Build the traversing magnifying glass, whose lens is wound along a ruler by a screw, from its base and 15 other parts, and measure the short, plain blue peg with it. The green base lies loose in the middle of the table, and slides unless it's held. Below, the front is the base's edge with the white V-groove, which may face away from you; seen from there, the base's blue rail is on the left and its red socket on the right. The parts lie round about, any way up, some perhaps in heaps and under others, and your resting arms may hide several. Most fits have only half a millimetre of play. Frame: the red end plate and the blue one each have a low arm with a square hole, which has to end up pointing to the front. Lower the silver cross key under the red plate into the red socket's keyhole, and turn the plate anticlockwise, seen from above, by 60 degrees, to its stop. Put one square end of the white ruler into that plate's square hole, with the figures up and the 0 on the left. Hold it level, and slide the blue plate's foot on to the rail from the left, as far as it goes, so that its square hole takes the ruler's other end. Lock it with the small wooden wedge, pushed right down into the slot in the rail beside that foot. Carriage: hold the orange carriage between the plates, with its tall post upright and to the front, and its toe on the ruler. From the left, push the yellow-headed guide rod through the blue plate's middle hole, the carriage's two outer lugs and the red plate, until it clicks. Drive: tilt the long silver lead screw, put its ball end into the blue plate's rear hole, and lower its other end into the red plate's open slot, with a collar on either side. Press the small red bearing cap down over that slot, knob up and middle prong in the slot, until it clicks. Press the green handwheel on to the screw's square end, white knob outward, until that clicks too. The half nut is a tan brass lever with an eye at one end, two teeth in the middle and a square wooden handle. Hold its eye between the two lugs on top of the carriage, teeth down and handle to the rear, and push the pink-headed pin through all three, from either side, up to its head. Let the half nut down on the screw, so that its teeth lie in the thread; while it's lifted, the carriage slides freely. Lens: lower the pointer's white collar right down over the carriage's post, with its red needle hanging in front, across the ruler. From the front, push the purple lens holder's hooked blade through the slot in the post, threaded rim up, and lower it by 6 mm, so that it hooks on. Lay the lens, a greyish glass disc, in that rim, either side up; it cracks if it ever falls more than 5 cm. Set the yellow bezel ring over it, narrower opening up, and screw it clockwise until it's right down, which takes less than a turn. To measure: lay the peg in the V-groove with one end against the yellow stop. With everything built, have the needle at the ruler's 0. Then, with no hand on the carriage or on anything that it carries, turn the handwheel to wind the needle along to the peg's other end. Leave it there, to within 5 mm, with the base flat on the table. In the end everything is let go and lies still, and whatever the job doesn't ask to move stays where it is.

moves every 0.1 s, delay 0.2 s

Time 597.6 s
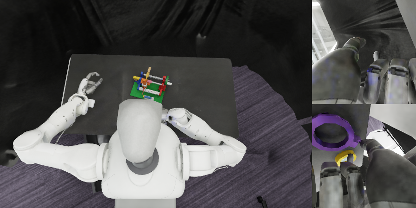C572 R496797307461585463568499426032e598741266 L419764376583517554444535575034e367712267

R499503499
R499503499e501497506
R499504499e501497506
R500504499
R499504499
